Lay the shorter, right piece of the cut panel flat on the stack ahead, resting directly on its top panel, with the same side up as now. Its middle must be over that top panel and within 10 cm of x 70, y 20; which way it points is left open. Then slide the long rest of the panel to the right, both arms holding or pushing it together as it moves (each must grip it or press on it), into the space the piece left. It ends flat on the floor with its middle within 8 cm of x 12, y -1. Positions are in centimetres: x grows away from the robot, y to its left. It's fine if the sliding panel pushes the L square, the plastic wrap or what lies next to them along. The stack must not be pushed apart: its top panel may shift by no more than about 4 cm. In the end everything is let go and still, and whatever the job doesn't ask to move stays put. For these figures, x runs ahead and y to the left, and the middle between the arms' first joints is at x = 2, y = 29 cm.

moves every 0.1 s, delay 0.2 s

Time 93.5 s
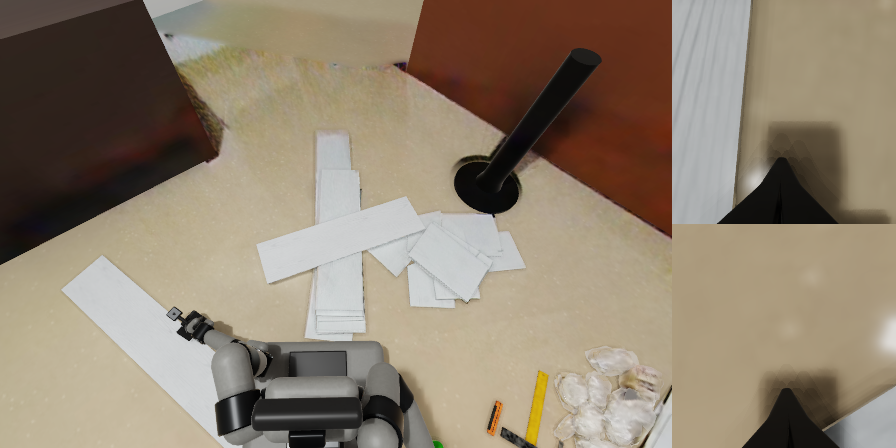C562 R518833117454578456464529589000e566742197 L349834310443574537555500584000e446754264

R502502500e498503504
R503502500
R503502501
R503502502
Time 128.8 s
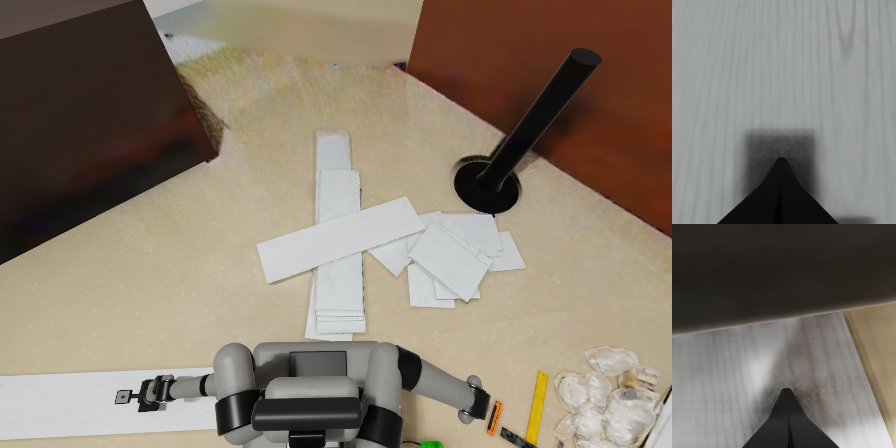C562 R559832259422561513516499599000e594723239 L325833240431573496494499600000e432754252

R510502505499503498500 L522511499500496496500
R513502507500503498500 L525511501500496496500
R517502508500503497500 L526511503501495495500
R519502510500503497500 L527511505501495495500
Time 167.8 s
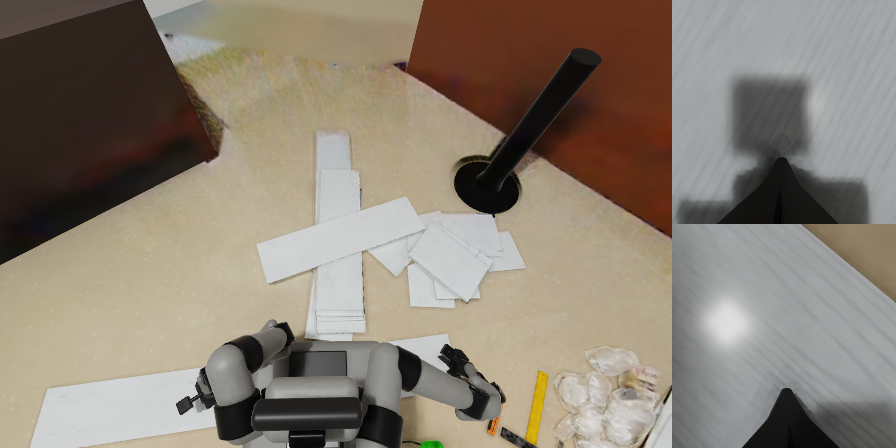C562 R615832274454580538564500577000e594724240 L386833238463589474442499581000e464739279

R510503499497504498500 L521507501501501497500
R507503499498503498500 L517507501501501497500
R505503499498503499500 L514507501501501497500
R504502499 L512507501501500497500
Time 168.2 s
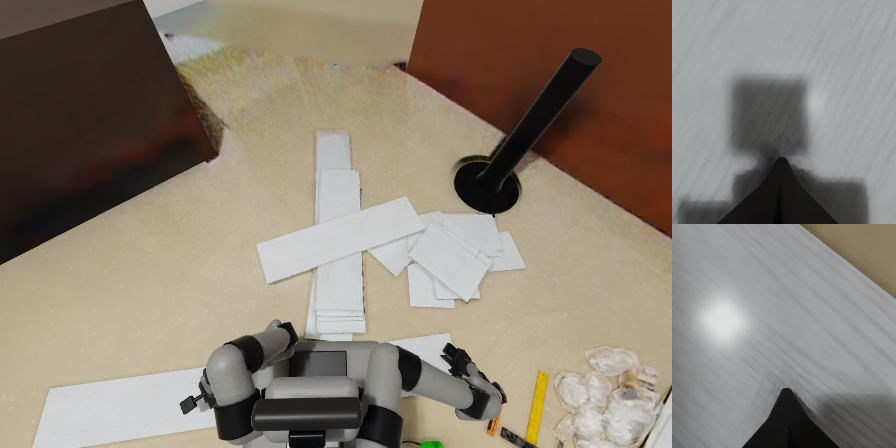C562 R618832275457581539567500575000e594724240 L389833239463589475442499581000e466738279

R503503499 L512507501501500497500
R503503499 L512507501501500497500
R503503499 L511507501501500497500
R503503499 L511506501501500497500
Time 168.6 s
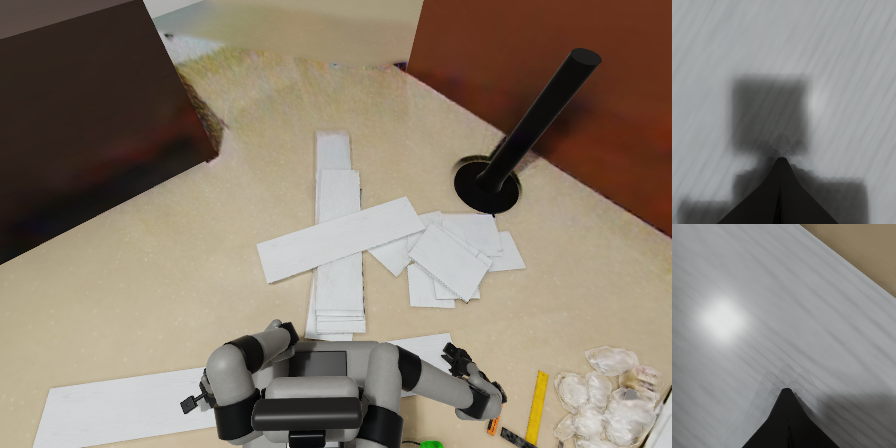C562 R618832275457581539567500574000e594723240 L389833239463589475442499581000e467738279

R503502499 L511506501501500497500
R503503499 L511506501501500497500
R504503498 L511506501
R503503498 L511506501
R503503498 L511506501
R503503498 L511506501
R502490498499500500500 L511493501500502498500
R502478498500498500500 L511480501500503499500
R493470498501493502500 L494472501499506502500
R487467504504491502500 L472467503499508506500
R475480505504491503500 L459478503499509507500
R469493499503491504500 L457491500499508506500
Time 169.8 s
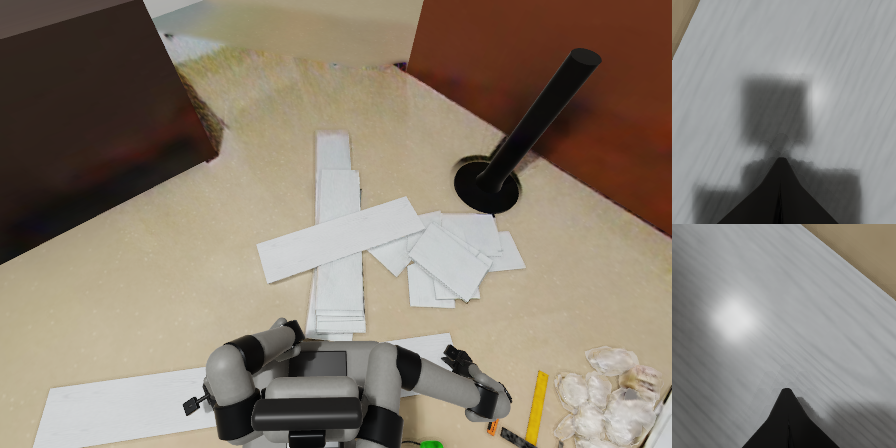C562 R615825273453580536563502578000e597717241 L393827238464590476446501584000e470736279

R465499499503492504500 L455497496498507506500
R478499500502496503500 L471496493498504504500
R478499501501495503500 L469495496498505505500
R475498501502493502500 L463496498498507505500
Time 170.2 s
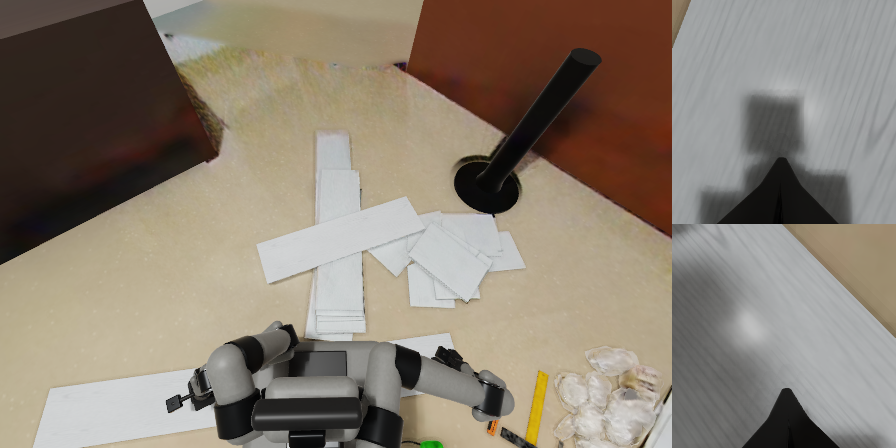C562 R604823272445577533554502584000e598712241 L380824238457588479454499589000e467740278

R465498501503492504500 L454496497498508506500
R464499499503492504500 L452493493498507507500
R466499499502492503500 L454494494498507506500
R465499500502492504500 L455495495498508506500
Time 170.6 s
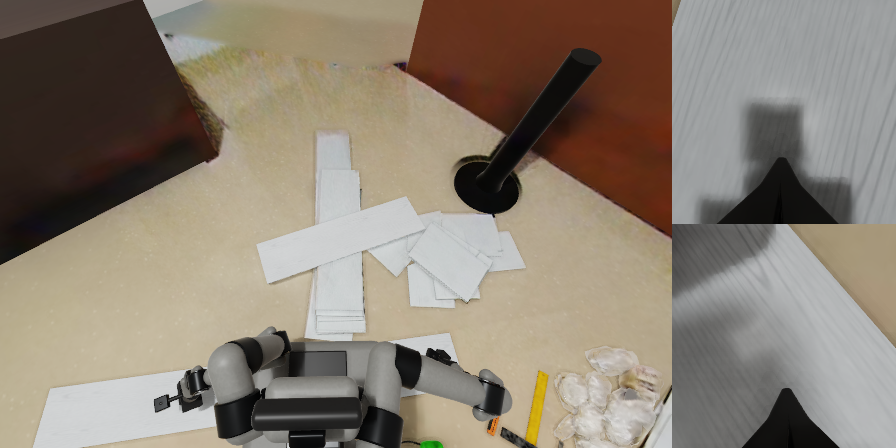C562 R591823270438573529544503590000e598711242 L367825237450585482463498593000e460745273

R480499502502496502500 L468493496498505505500
R481500501502496502500 L468493495498505505500
R471500499502494503500 L462495498498506505500
R461500499502492505500 L453494497498508507500
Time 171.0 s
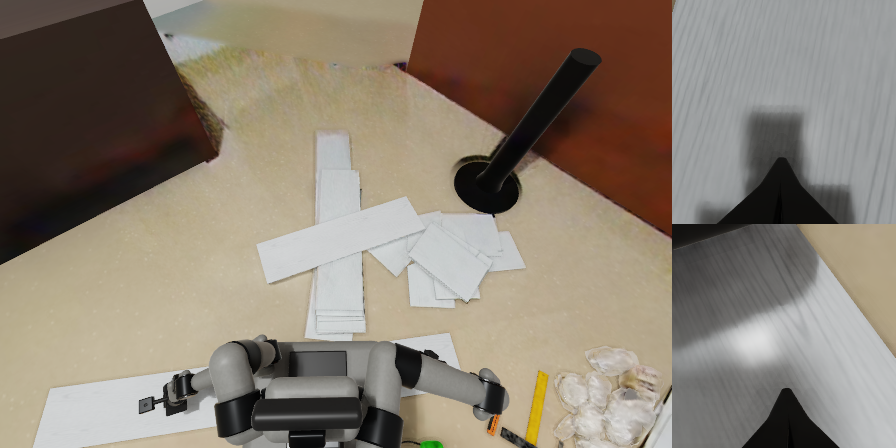C562 R581822269432570524535502594000e598711242 L354825236445582485470498595000e452749268

R475500501502496503500 L466490495498505506500
R478500502502496502500 L468491496498505505500
R474501499502494502500 L465494500499506505500
R469500500502493504500 L460493500499507506500
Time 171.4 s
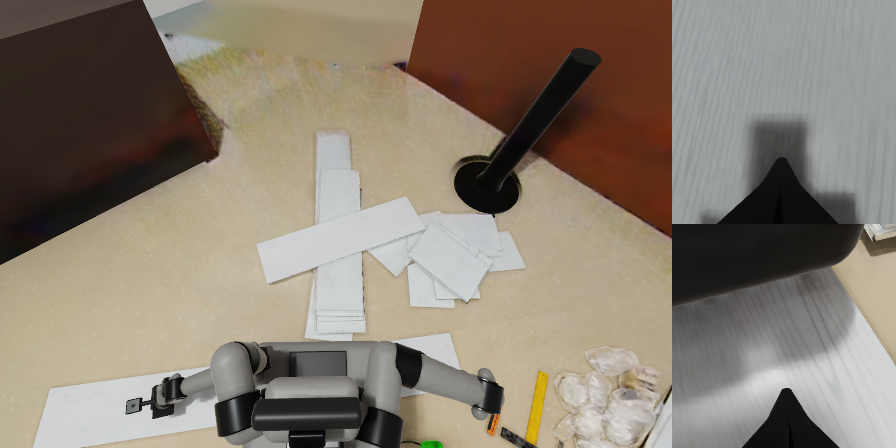C562 R570823268427566519527502596000e598712242 L343825234441580487478500597000e445752263

R475500501502496503500 L465489496499505506500
R483504501501497502500 L473496499499504505500
R489507501 L479501501499504504500
R490509501501498501500 L482502502499503503500
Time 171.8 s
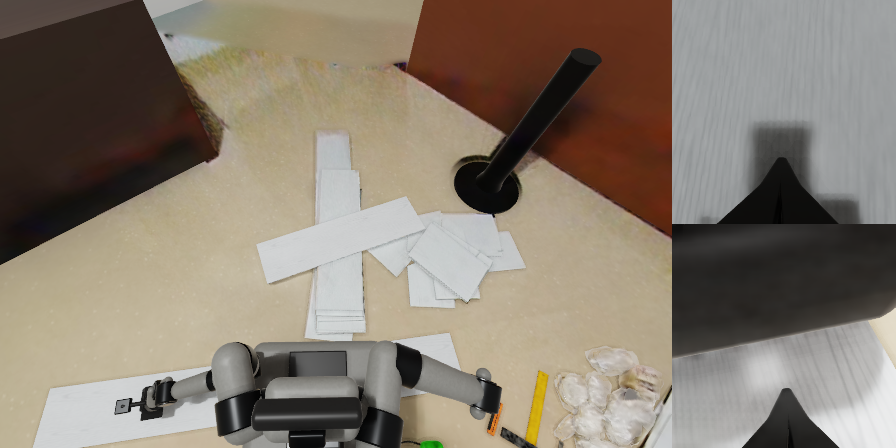C562 R560823267423562514519501598000e597713243 L333826233437577490484500599000e438753258

R494508501 L483498500499502503500
R496506499 L485495500500502503500
R498505499 L489496501500501503500
R500506500 L492499501
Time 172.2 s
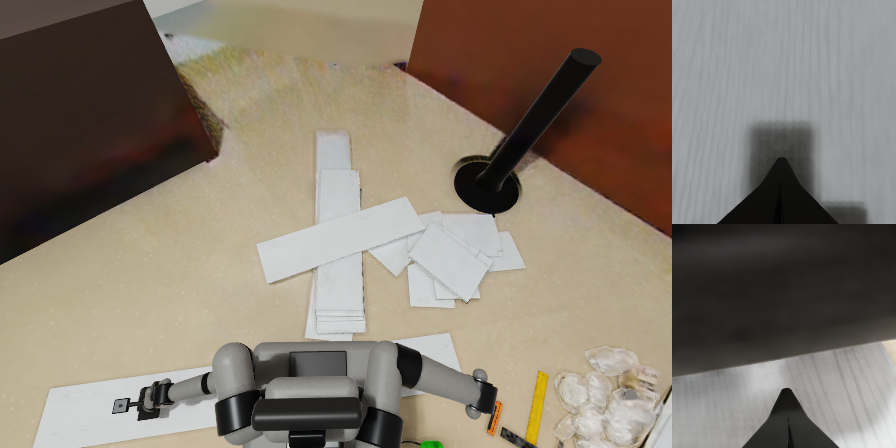C562 R556826267422561513516500599000e596717242 L329829233436576492488500599000e434753255

R500507500 L493501503
R498507499 L492500502
R498506499 L492498500
R499503500 L492495500
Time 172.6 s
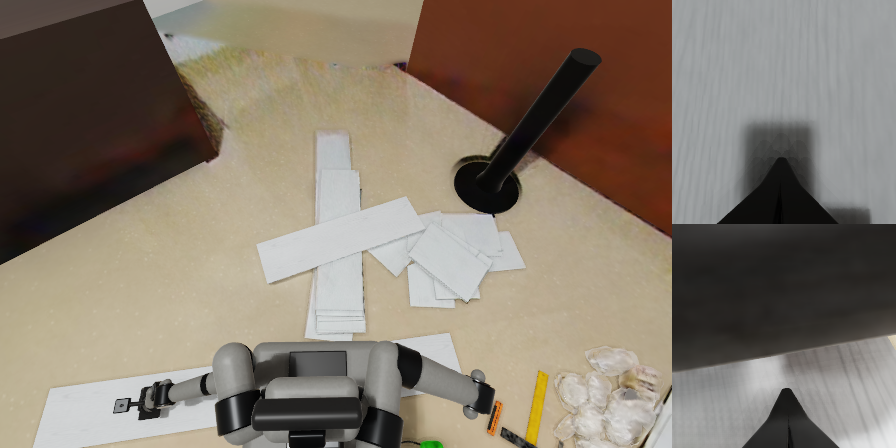C562 R556828267422561513517500599000e595719242 L329831233435576493488499599000e433753255

L492494501
L492493501
L492493501
L492493501
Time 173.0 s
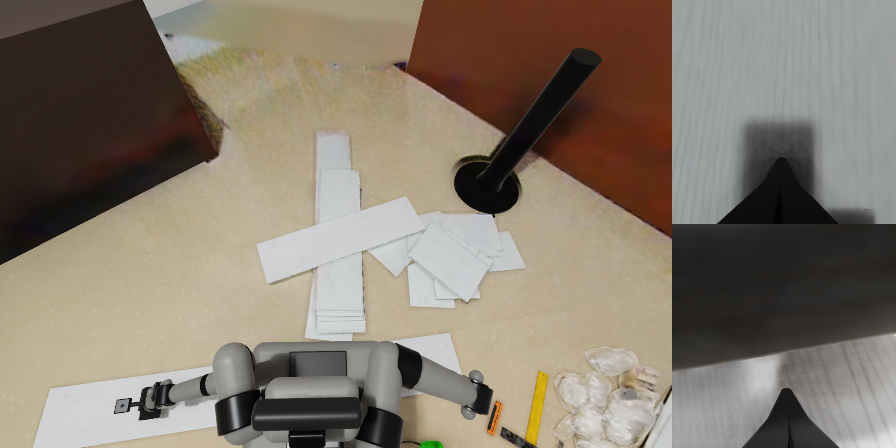C562 R556829267422561513516500599000e595720242 L328832233435576493488499599000e432753254

L492493500
L494494500
L497497501
L499498501
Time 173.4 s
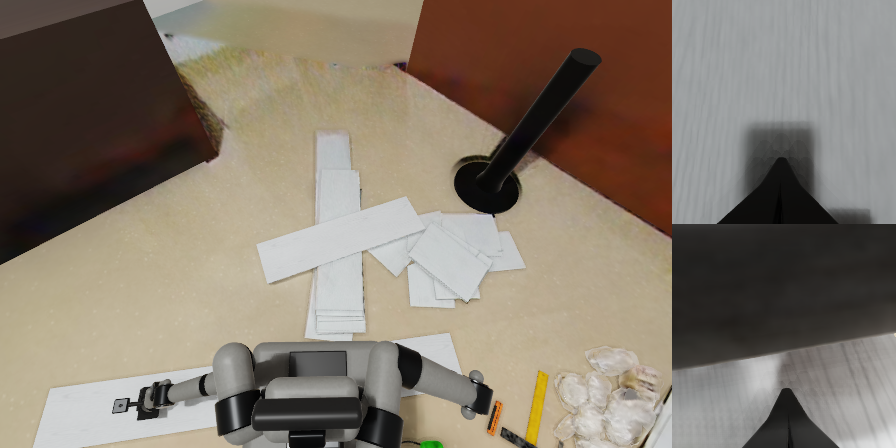C562 R556829267422561513516500599000e595720242 L327831233434575493488500599000e432753254

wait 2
R500502500 L500502501
R500505500 L500504501
R500505500 L500504501
R499504499 L500504499
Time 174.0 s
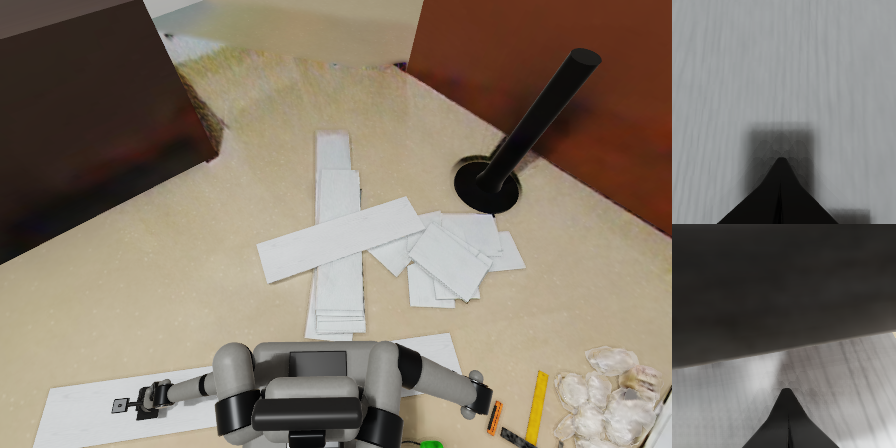C562 R556830267422561513517500599000e595720242 L327831233434575493488500599000e432753254

R499504499 L499504499
R500504499 L499504498
R499504497 L501504498
R499504496 L503505498
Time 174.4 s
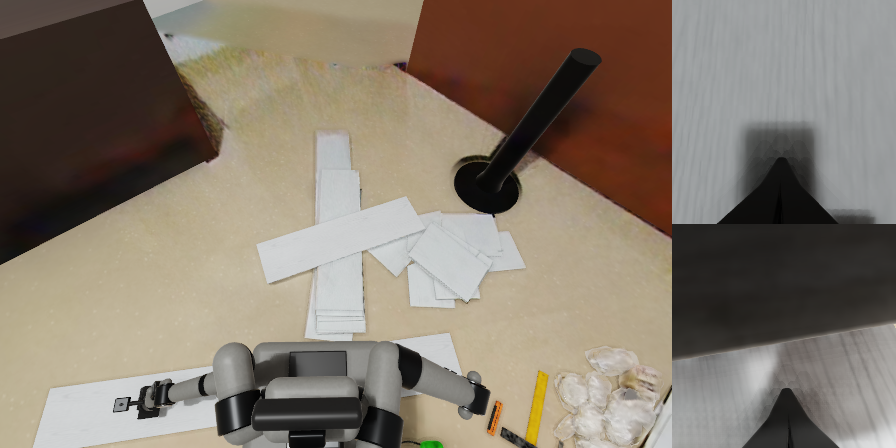C562 R556831267422561513517500599000e594722242 L326833234434574493489499599000e431753254

R501503497 L508506498
R504502498 L512508498500499498500
R507502498 L517509498500498498500
R511502499 L519509499500497497500
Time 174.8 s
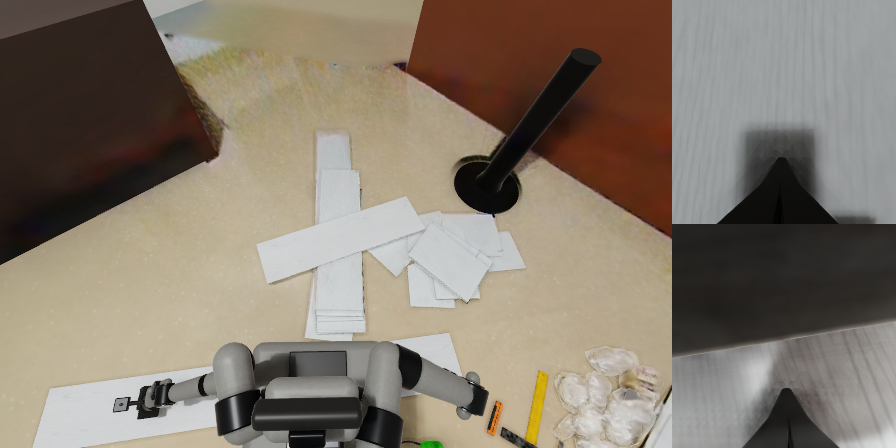C562 R556832267422561514516499599000e593723241 L326833234433574493488499599000e431753254

R514502499 L522511500500496497500
R514502500499502498500 L524512500500496496500
R514502500499503497500 L524512501501497496500
R514502500499503497500 L524512501501497495500
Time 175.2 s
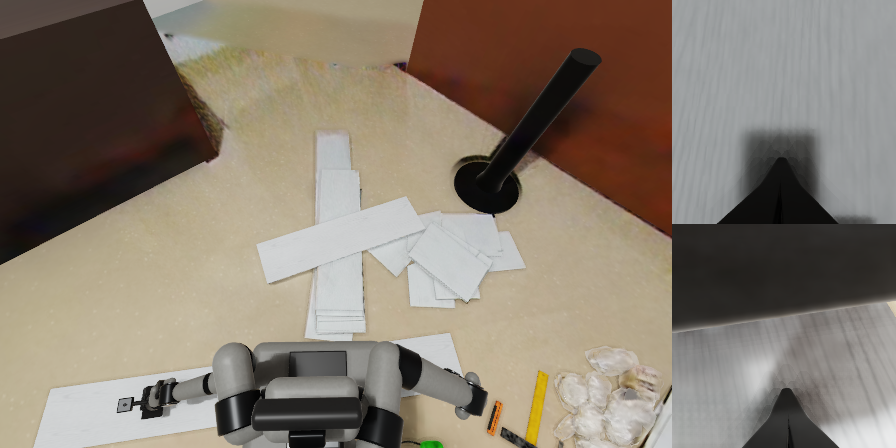C562 R559832267421560513516499599000e593724241 L330833233433573490485500599000e434753255

R517503500499503497500 L525512502501496495500
R519503501499504496500 L525512502501496495500
R519503501499504496500 L524511503501497495500
R519503500498503497500 L524511502501497494500
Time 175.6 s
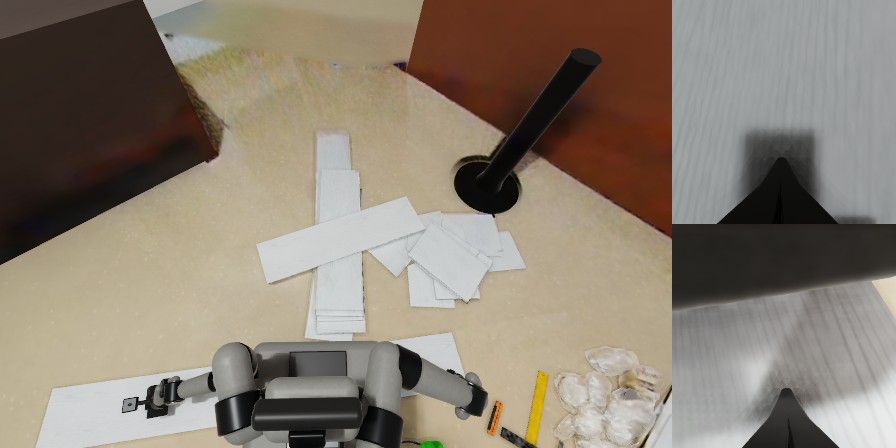C562 R562832268422561515518499598000e593724241 L334833234434574488481499598000e437753257

R520502500498503497500 L525511502501497494500
R518502500499503496500 L524511502501497495500
R517502500499503496500 L524511502500496495500
R518502500499503497500 L524511502500496495500
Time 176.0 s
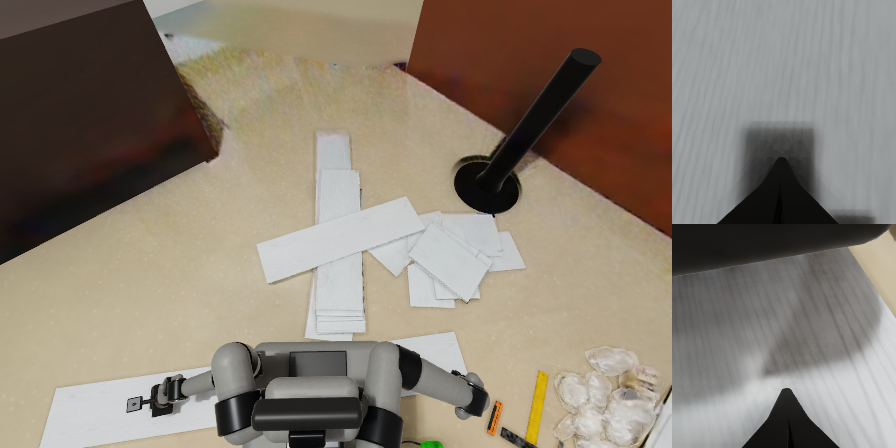C562 R567832268424562517521500598000e593724241 L338833234436575486478499598000e440753260

R519502500499503497500 L524511503501497495500
R518502500499503497500 L524511502501497495500
R515502499499503497500 L525511502501497495500
R515502499499503497500 L525511503501497495500
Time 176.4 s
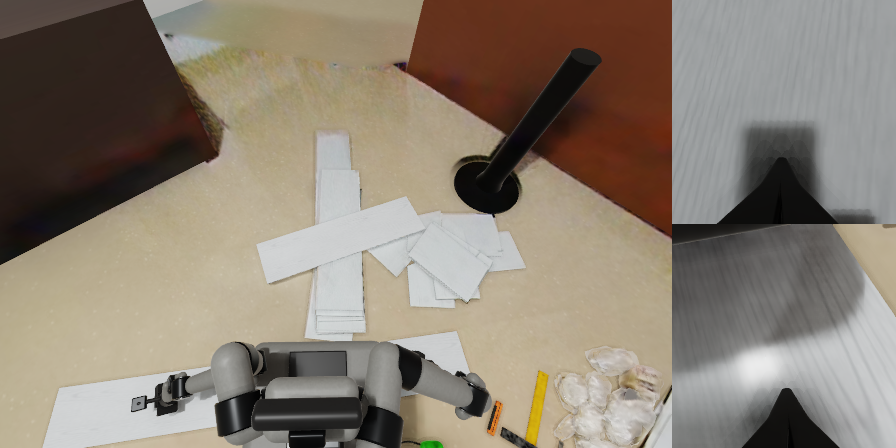C562 R572832269426564519524499597000e593724241 L342833235437576483474500597000e443752262

R515502500498503497500 L524510503501497495500e507493512
R517502500498503497500 L525511503501497495500e506492512
R517502500499503497500 L523510505502497495500
R518502500499503497500 L522510506502498495500
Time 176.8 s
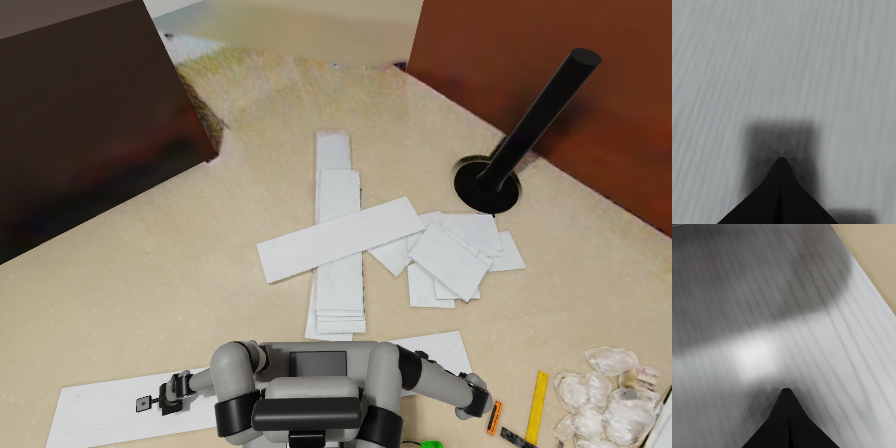C562 R575832269427565521527500596000e593724241 L347833234440577480470501595000e445751265

R515502499499503498500 L523510505502497495500
R514502499499503498500 L524510505502497495500
R512502499499503498500 L524510505502497494500
R512502499499503498500 L524510504502497494500
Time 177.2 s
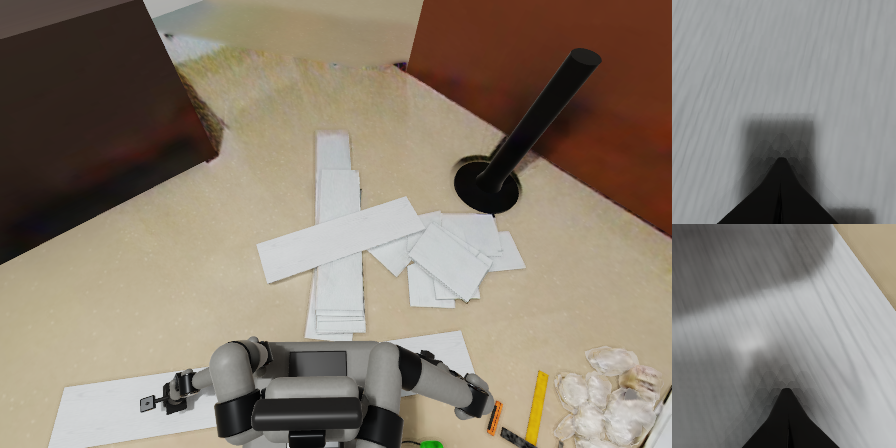C562 R581832270430567523530499595000e593725241 L350833235442578479466500594000e447749267

R513502500499503498500 L524510504502497495500
R514501500498503498500 L525510504502497495500
R514502500498503498500 L525509504502497494500
R514502500499503498500 L524509504502497494500
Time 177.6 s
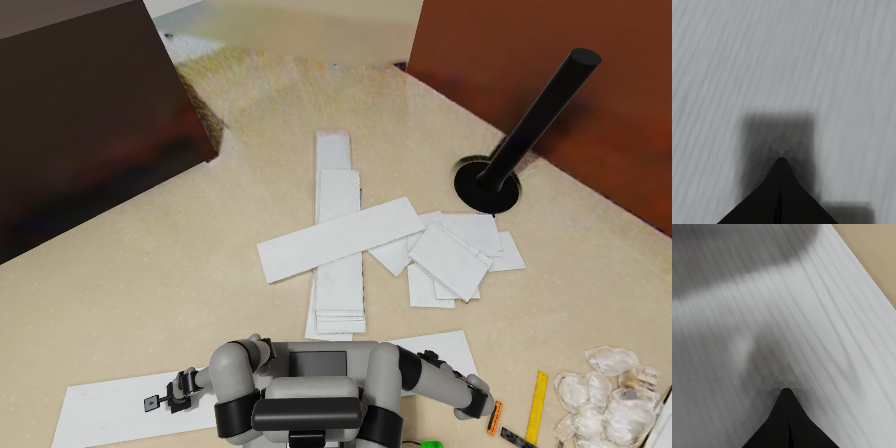C562 R585832270431568524532499595000e593725240 L354833236444580478463499593000e449748269

R514502500499504498500 L524509504501497495500
R513502499499504498500 L524509503501497495500
R513502499498504497500 L524509503502497495500
R513502499498505497500 L524509503502497495500
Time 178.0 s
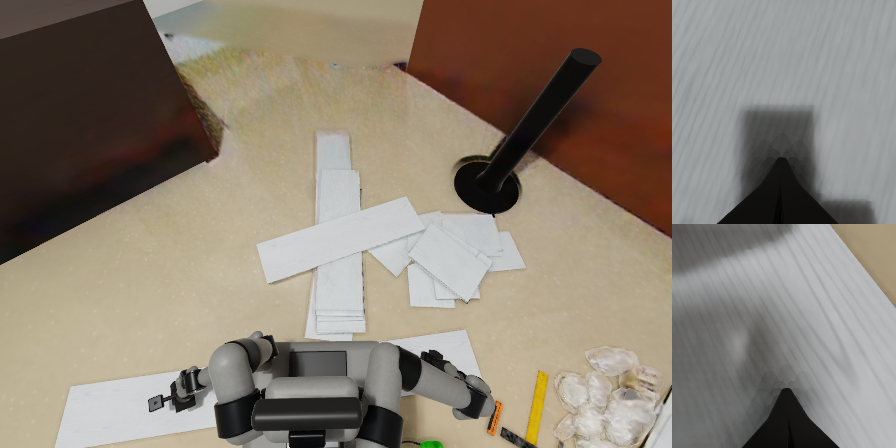C562 R590832271433570526536499593000e593726240 L359833236447582477460500592000e451747271

R514502500498505497500 L524509503502497495500
R516502500498505497500 L524509504502497495500
R516502498498505497500 L524509504502497494500
R517502498498506496500 L524509504502497494500
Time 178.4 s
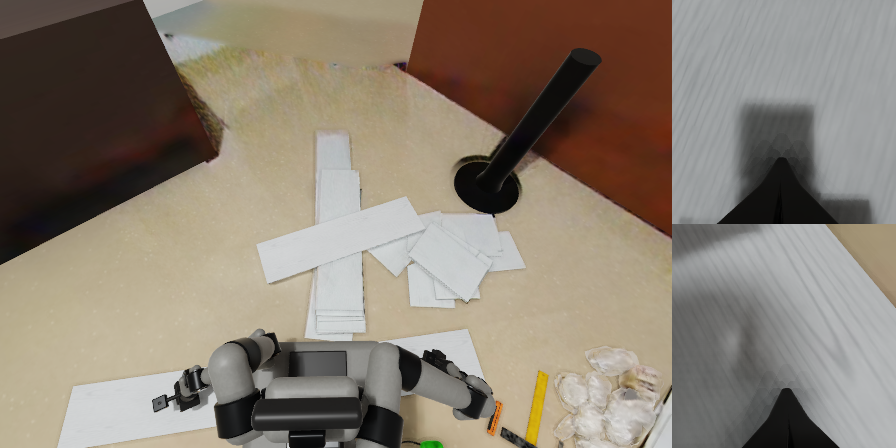C562 R593832272435571529540499592000e593726240 L363833237449583476457499590000e453745273

R516502498498506496500 L524509504502497495500
R517502498497506496500 L525508504502497495500
R517502498497505497500 L525508503502498495500
R517502498497505497500 L525509504502498495500
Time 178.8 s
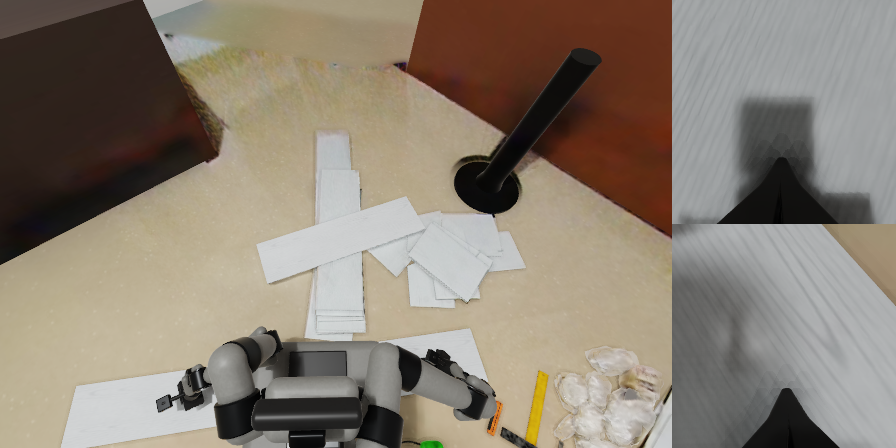C562 R597832272439573532545499589000e593726240 L367833237452584475454499589000e454744274

R516502497498505497500 L524508503502497495500
R514502498498505497500 L524508504502497495500
R515502498497506497500 L524508504502497495500
R516502497497506497500 L524508504502497495500
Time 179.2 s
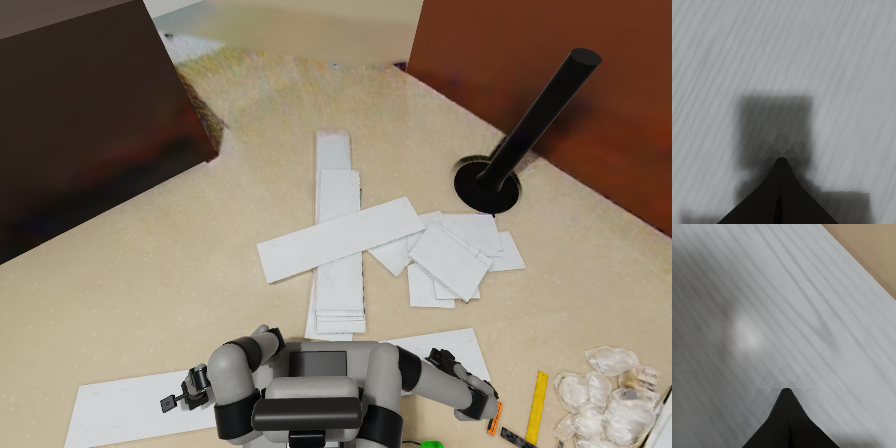C562 R601832273442574534550499587000e593725240 L371833237454585475451499587000e456743276

R517502498497505497500 L524508504502497495500e511499500
R517502497497505497500 L524508504502498495500e511499500
R516502497497505497500 L524508503502499495500
R515502497497505497500 L523508503502498495500
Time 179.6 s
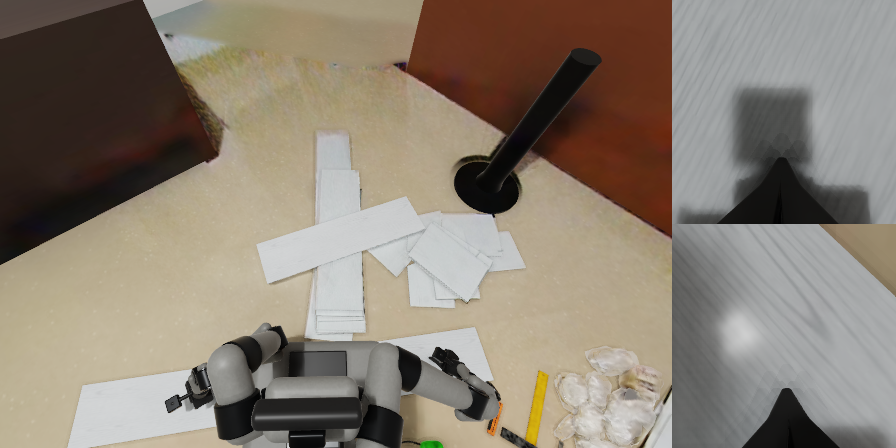C562 R606832273446576536555499584000e594725240 L375833238457587475447499585000e458742277

R516502497497506497500 L524507503502498495500
R517502497497506496500 L524507503502498495500
R517502496497506496500 L525508502502498495500
R518502497497506497500 L524507503502497495500
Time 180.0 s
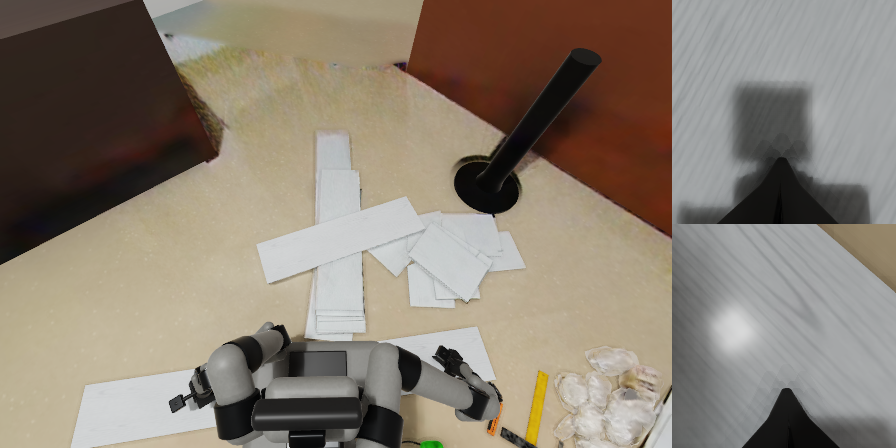C562 R609832274450578538559500580000e594725240 L379833239459588475446499584000e461741277

R518502498497506497500 L524507503502498495500
R518502497497505497500 L524507503502498495500
R510502498498503498500 L520507503501499496500
R509502498498504498500 L520507504501499496500
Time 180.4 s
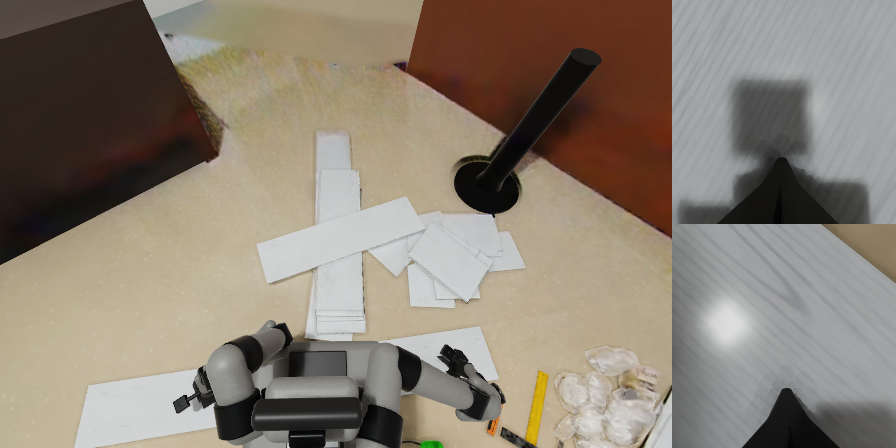C562 R615832274454580539564499577000e594724240 L383833239462589475443499582000e462739278

R508502498498504498500 L520507503501500496500
R509502498498504498500 L521507503501500496500
R508502498498503499500 L520507503501500497500
R508502498498503499500 L520507503501500497500
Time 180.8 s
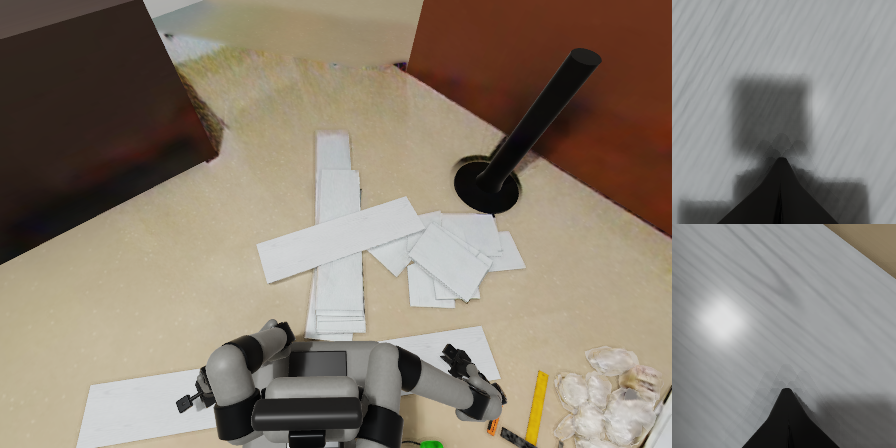C562 R618832274457581540567499574000e594724240 L386833239462589475443499582000e464738279

R509503498498503499500 L521507503502500497500
R506503498499502499500 L518507503502500497500
R503503498 L515507502501500497500
R501502497 L513507503501500497500e506501497
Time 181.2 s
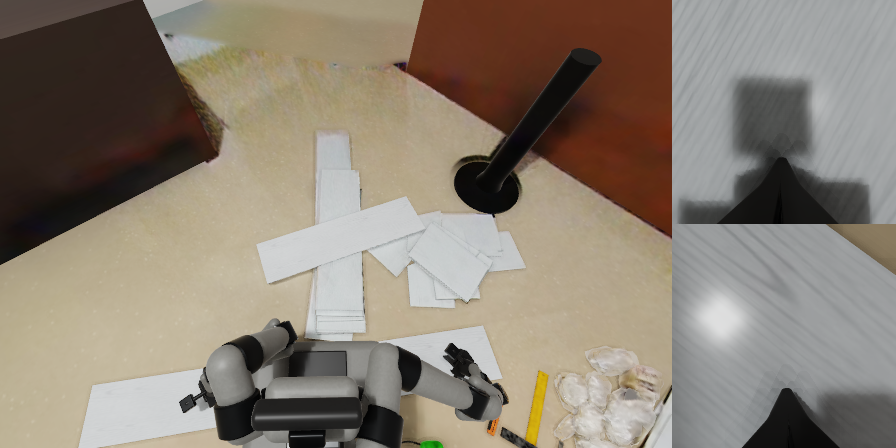C562 R620832274459582540568499573000e594725240 L388833239463589474443500582000e466738279

R501502497 L513507502501500497500
R500502497 L512507503501501497500
R500502497 L512507503501501496500
R501502498 L511506504501501496500
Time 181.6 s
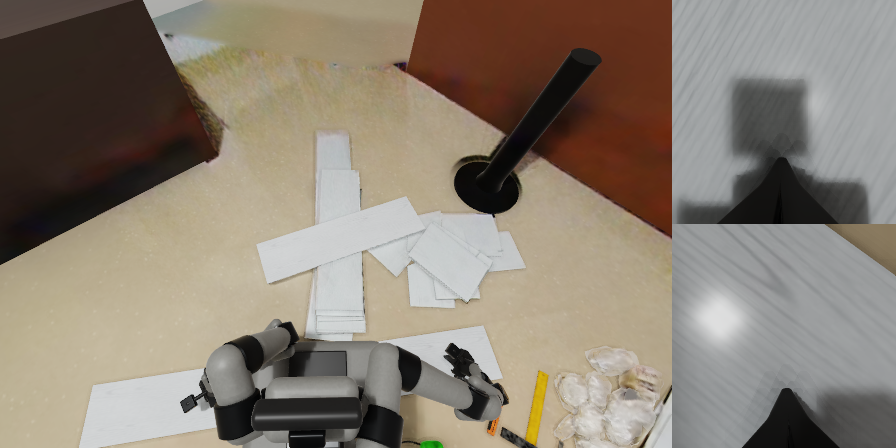C562 R621832274459582540569499573000e594725240 L389833239462589475442499582000e467738279

R501502498 L511506504501501497500
R500502498 L510506504501501497500
R500502498 L510506504501501497500
R500502498 L510506503501501497500
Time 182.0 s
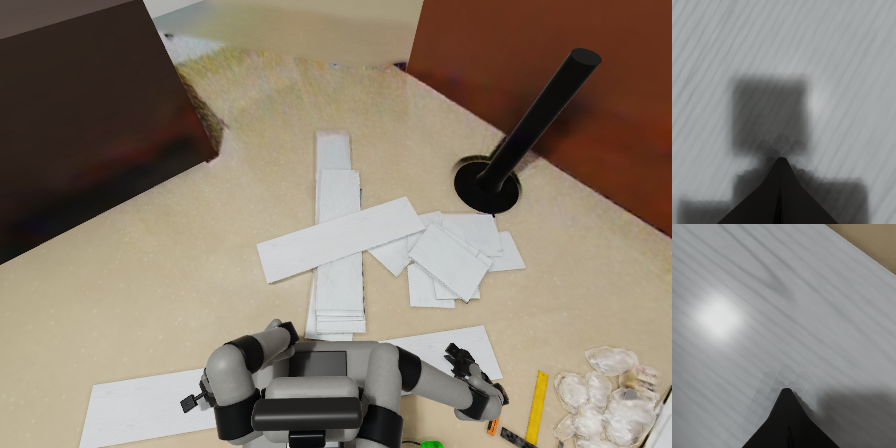C562 R621832274459582540569499573000e594725240 L389833239463589475442499582000e467738279

R500502498 L510506503
R500502498 L510506503
R500502498 L510506503
R500502498 L510506503
R500502498 L510506503
R500502498 L510506503
R499489498499499501500 L510493503501502498500
R499476498500497502500 L510480503500504499500
R489468500502492503500 L493471500499506503500
R484465508505489503500 L472468499499507507500
R471478507505489504500 L459478497498507507500
R467490505504490504500 L455490496498507507500
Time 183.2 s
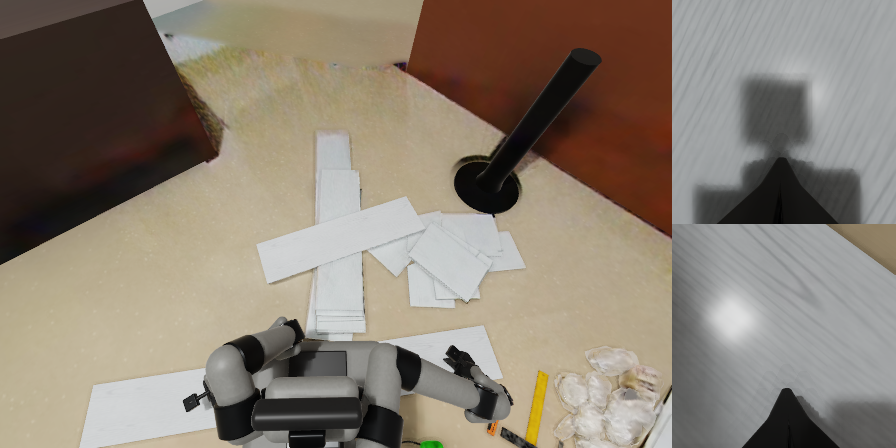C562 R617826271454581537565502576000e597718240 L392827240464590477447501585000e471736280

R463495503504490504500 L453496491498507507500
R477495505503493503500 L470496489498504505500
R480493506503494503500 L469495491498504505500
R474494505504492503500 L462495494498506505500
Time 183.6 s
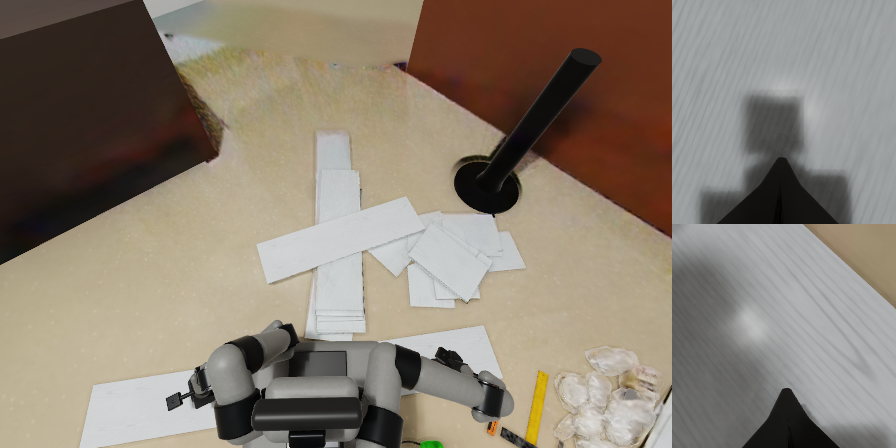C562 R605824271446578533556503583000e598713241 L380824240456588480455498589000e467739278

R463494505504490505500 L453495493498508506500
R476495504503494503500 L466492490498504506500
R478495505503494503500 L468494491498504505500
R472496504503492503500 L464496494498506505500
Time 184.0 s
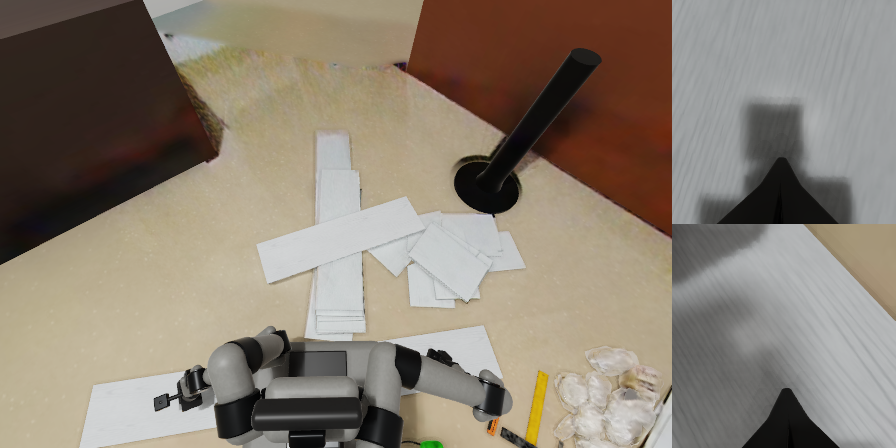C562 R593823270439574529547504588000e598711242 L367824238451585482463498593000e460745274

R462496503504491505500 L453494493498508507500
R477496504503494503500 L466491491498505506500
R478497504503494503500 L466492491498505506500
R471497504503492504500 L462495494498506506500
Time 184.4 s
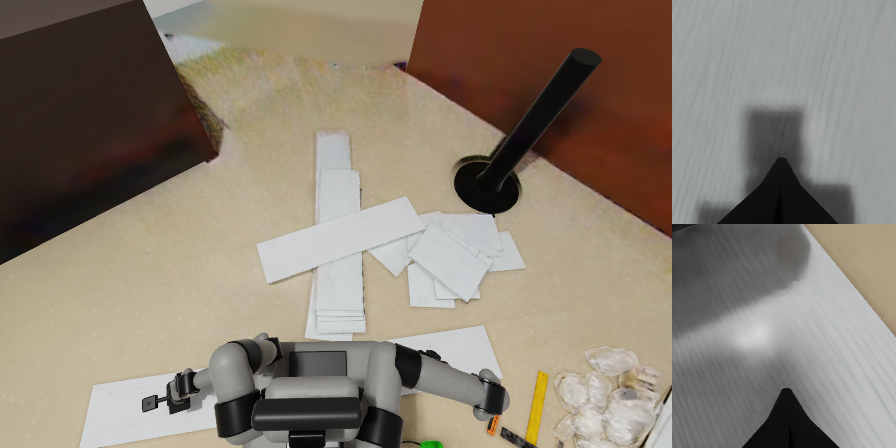C562 R583823269434571525538503592000e598711242 L356825236446583485469498595000e453748269

R460496504503491506500 L453494493497507507500
R474496504503495504500 L465489492498504506500
R477496504503495503500 L466490494499505506500
R473497503503493503500 L464494496499506506500
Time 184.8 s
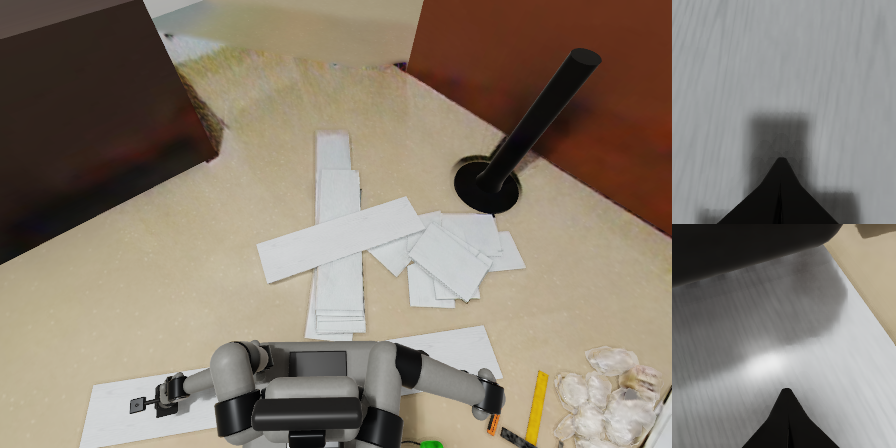C562 R571823269428567520529503596000e598712242 L345826234442580486476499597000e446751264

R468496503503492504500 L459492494498507507500
R473496505503494504500 L464489493498505506500
R482500504502495503500 L472495495499504505500
R487504504502496502500 L478500498499503504500
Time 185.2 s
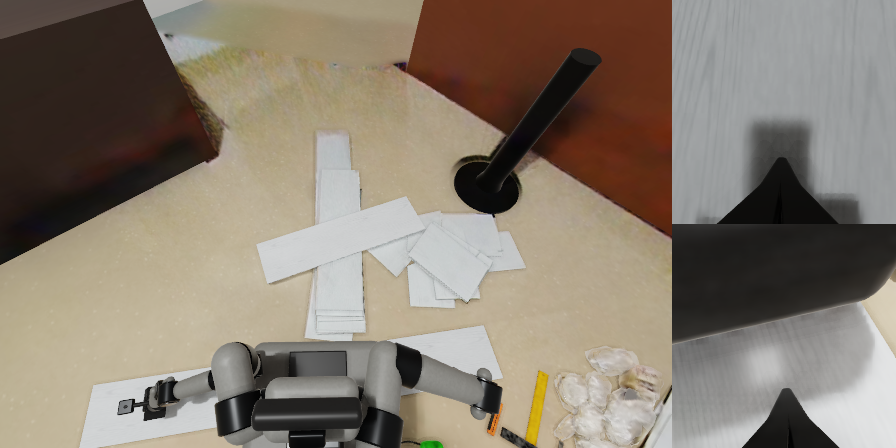C562 R562824268425564515521502598000e597713243 L335826232438578490483500599000e439753259

R489505503502497502500 L482501498499503504500
R493505503502498501500 L483498497499503504500
R496503501 L485495497499502504500
R497502502 L488496498500501503500
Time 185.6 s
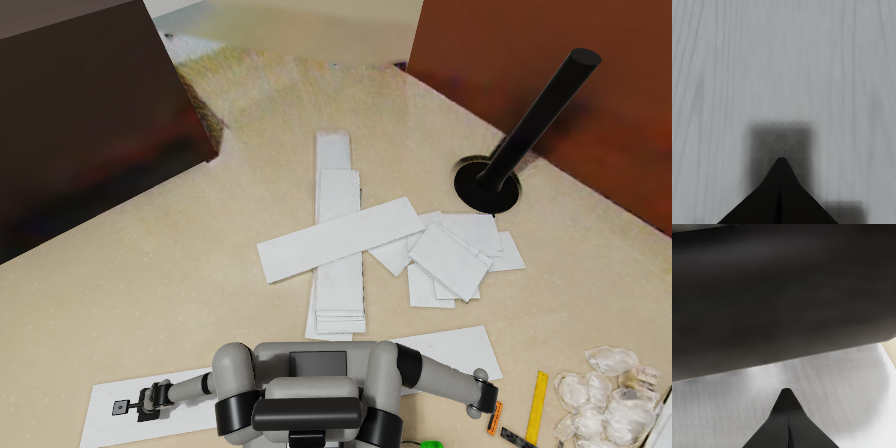C562 R556826269423562514518500598000e596716243 L330829232436576491487500599000e434753256

R501503503 L491498500
R501505502 L492499500
R500505501 L492499499
R498504501 L491499499
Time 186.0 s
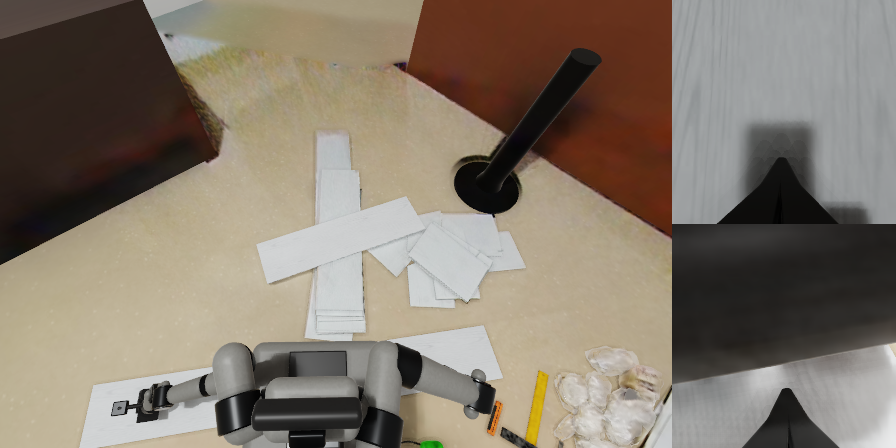C562 R556827269423562514517500598000e596718242 L328830231435576492487500599000e433753254

R499500502 L491496499
R499498502 L491493498499501503500
R500497502 L492492498499500503500
R500497502 L492492498
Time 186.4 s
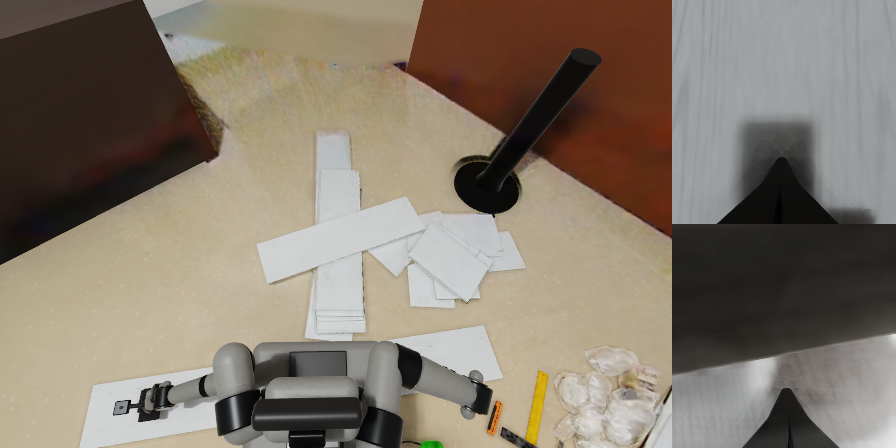C562 R556830269423562514518500598000e595720242 L328833232435576493488499599000e432753254

R499496502 L492492498
R499496502 L492492498
R500497502 L494494499
R500498501 L496496499
L498498499
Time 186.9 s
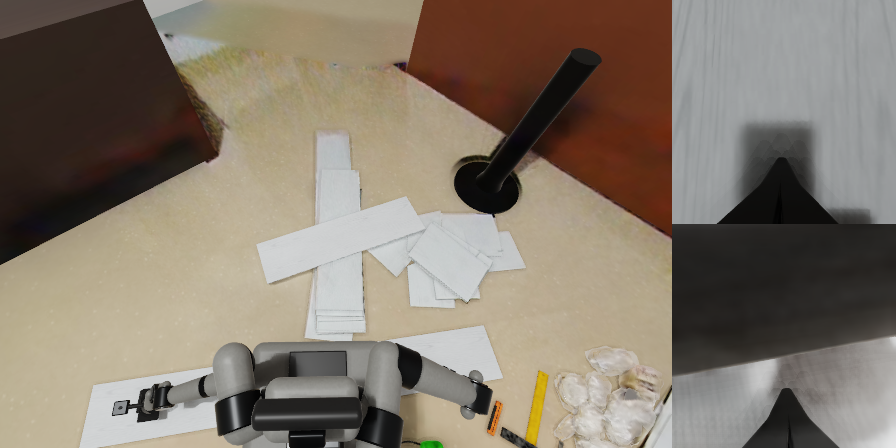C562 R555830268422562513517500599000e595720242 L327832232434575493488499599000e431753253

L498498499
hold
hold
hold
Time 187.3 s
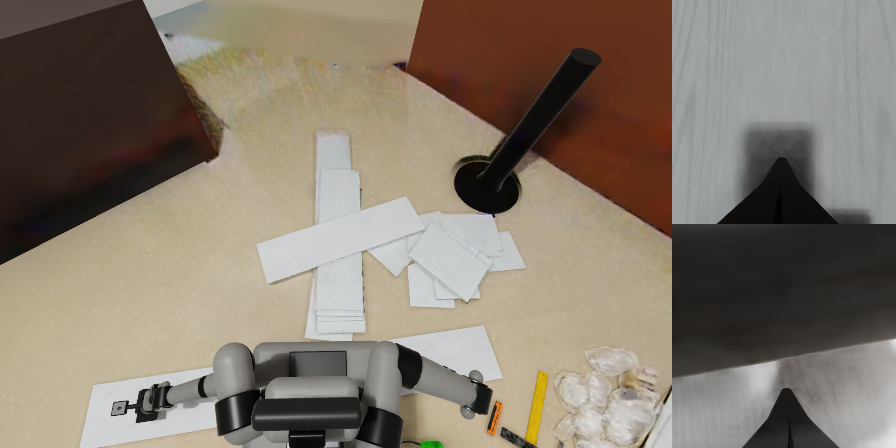C562 R555829269422561513517500599000e595720242 L326831231434575493488499599000e431753253

hold
R500502500 L501503500
R500504500 L500505500
R500505500 L500505500
R499506498 L502506499
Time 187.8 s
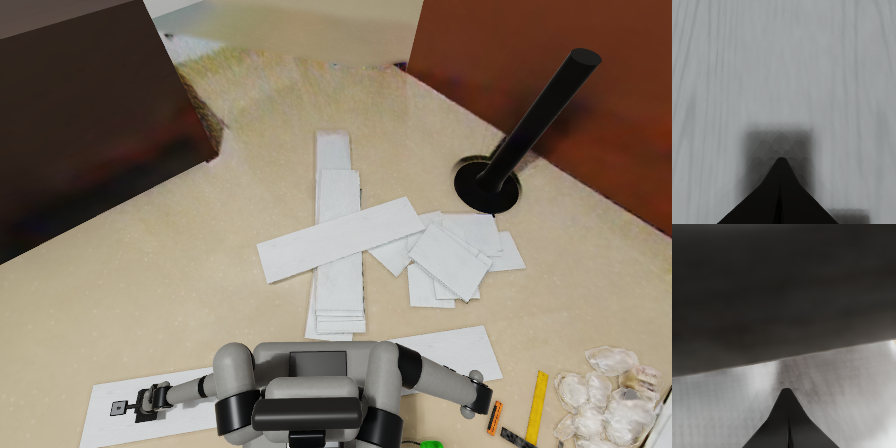C562 R556829269422561513516499599000e595720242 L326831232433574493488499599000e431753253

R499506497 L502505499
R499506496 L501506499
R498505496 L502506500
R498505495 L504505500
